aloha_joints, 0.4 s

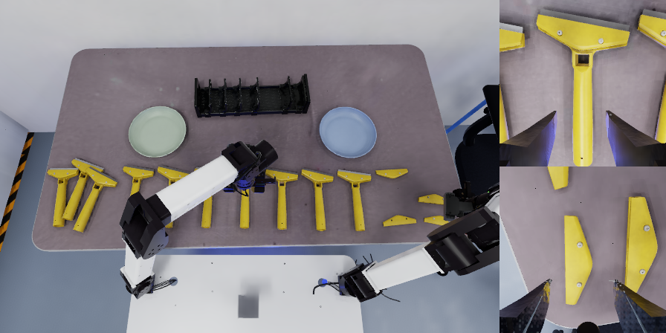R joints -59 113 86 -63 -1 -138, 198 -618 56, 0 1 -100, 98 -19 0, 52. L joints -49 116 98 -70 -4 -48, 268 9 97, 6 0 -100, -1 -100 0, 41. Camera 11 -6 964, 35 0 -94, 1 -100 0
[-0.861, 2.016, 1.712, -1.219, -0.065, -0.839, 0.47, -1.029, 1.972, 1.509, -1.091, -0.019, -2.402, 0.60]

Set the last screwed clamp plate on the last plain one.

[-0.861, 2.016, 1.712, -1.219, -0.065, -0.839, 0.48, -1.036, 1.964, 1.495, -1.082, -0.020, -2.409, 0.60]
